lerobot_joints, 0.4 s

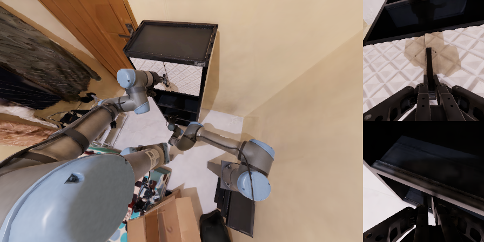R joints -20 -210 -31 -1 60 44, 508 306 297, 60 19 -78, 30 -95 -1, 11. L joints -71 -80 -137 -16 67 207, 520 229 1062, 65 -19 -73, 28 96 0, 12. Camera 71 -20 1598, 31 15 -94, 18 -98 -10
{"right_j1.pos": -20.4, "right_j2.pos": -210.3, "right_j3.pos": -31.5, "right_j4.pos": -1.4, "right_j5.pos": 60.4, "right_j6.pos": 44.3, "right_grip.pos": 12, "left_j1.pos": -70.9, "left_j2.pos": -80.2, "left_j3.pos": -137.4, "left_j4.pos": -15.7, "left_j5.pos": 66.6, "left_j6.pos": 206.9, "left_grip.pos": 14}

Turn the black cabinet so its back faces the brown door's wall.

{"right_j1.pos": -20.6, "right_j2.pos": -210.7, "right_j3.pos": -30.1, "right_j4.pos": -2.5, "right_j5.pos": 60.1, "right_j6.pos": 44.8, "right_grip.pos": 12, "left_j1.pos": -70.4, "left_j2.pos": -80.8, "left_j3.pos": -137.0, "left_j4.pos": -16.3, "left_j5.pos": 66.1, "left_j6.pos": 207.8, "left_grip.pos": 0}
